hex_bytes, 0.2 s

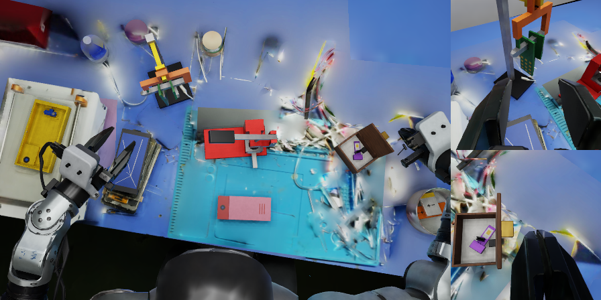R 358 760 139, -33 73 59, 84 -5 54, 0. L -176 666 110, 54 31 78, 83 0 -56, 40. Camera 873, 1 99 14, 100 -1 0

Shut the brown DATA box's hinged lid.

7AE8247D57FE8378A2FFF80080E8007F27F980182D
